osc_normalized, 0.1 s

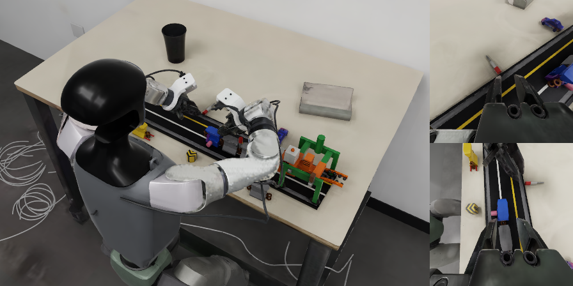R 351 -11 77, 5 66 -75, 100 -7 1, 32. L 399 118 43, 61 -43 -67, -56 -83 2, 22. Camera -354 -464 923, 56 39 -73, 57 -82 0

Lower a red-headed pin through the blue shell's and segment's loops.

[-0.004, -0.031, 0.010, 0.027, -0.003, -0.032, 0.24, 0.013, 0.012, -0.006, 0.011, 0.011, 0.068, 0.48]
